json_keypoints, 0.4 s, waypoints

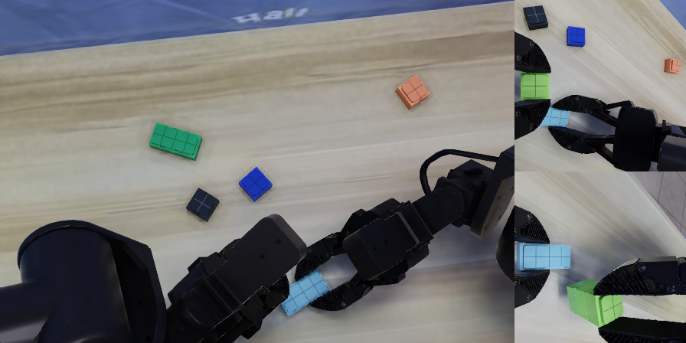R 170 -70 22, -21 67 -71, 96 29 0, 31. L 202 -12 104, 21 -42 -88, -89 -45 0, 30. Camera 154 7 972, 18 -5 -98, -25 -97 0
{"right": {"points": [195.2, -150.9, 106.8, 146.1, -77.5, 21.7, 194.6, -62.6, 21.7]}, "left": {"points": [176.8, 38.5, 210.2, 179.4, -22.9, 104.1, 224.4, -0.2, 104.0]}}

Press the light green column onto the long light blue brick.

{"right": {"points": [195.2, -150.9, 106.7, 160.6, -73.0, 21.6, 180.0, -67.1, 21.6]}, "left": {"points": [148.0, 30.5, 215.3, 157.1, -26.3, 109.5, 176.1, -19.9, 109.6]}}
